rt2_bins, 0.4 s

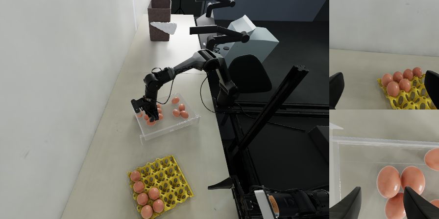R 432 -114 101, 11 3 -99, 47 -88 2, 49. L 185 309 224, 99 8 -12, 9 -99 5, 98. Camera 330 399 736, 3 -66 -75, -100 -5 0

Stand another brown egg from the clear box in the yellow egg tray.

0 129 126 127 127 130 125 130 128 128 128 128 128 128 0
